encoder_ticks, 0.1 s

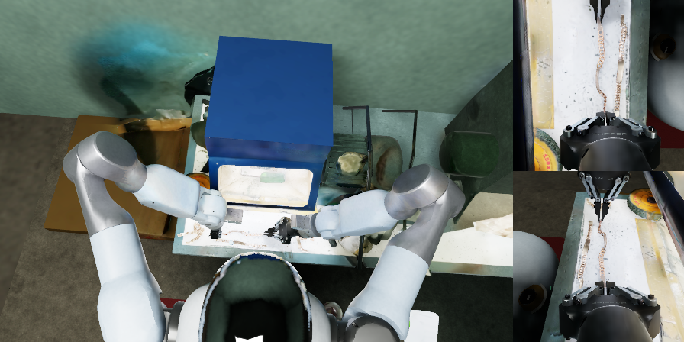R joints -149 -62 54 100 62 14 1, 326 -26 13, 2 64 -77, 100 3 5, 5. L joints -38 -64 117 -110 -72 38 0, 316 140 18, 0 0 -100, -100 1 0, 5. Camera 17 8 1299, 39 1 -92, 7 -100 2
354,1341,2668,3184,2752,2208,2058,5,1616,1324,3377,798,1228,2477,2046,5

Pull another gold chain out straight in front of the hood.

352,1350,2668,3188,2778,2209,2039,2,1616,1324,3377,798,1228,2477,2046,1
